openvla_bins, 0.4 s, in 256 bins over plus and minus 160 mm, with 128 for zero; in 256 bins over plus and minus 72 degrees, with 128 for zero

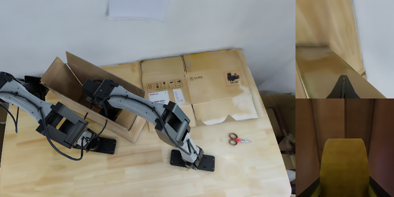R -146 62 883, -4 34 94, 46 -83 32, 45. L -418 -50 836, 19 -20 96, 11 -97 -23, 0. Camera 970, 0 -36 -93

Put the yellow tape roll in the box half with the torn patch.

131 133 135 126 131 127 0 128 128 128 128 128 128 0
